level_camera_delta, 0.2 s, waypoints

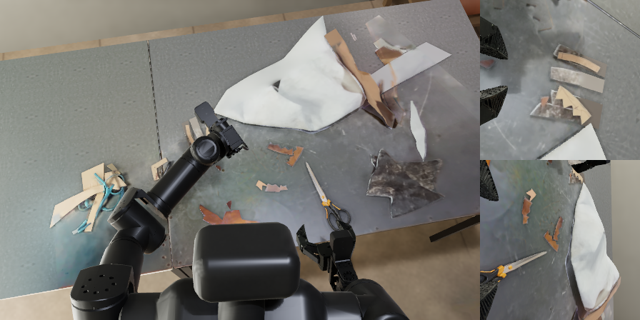R 230 1145 280, -11 56 82, 99 0 14, 95. L -78 1235 534, -19 95 23, 79 1 61, 37. Camera 1297, 0 93 38, 100 0 0

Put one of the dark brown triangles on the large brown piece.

L506504481496493497501
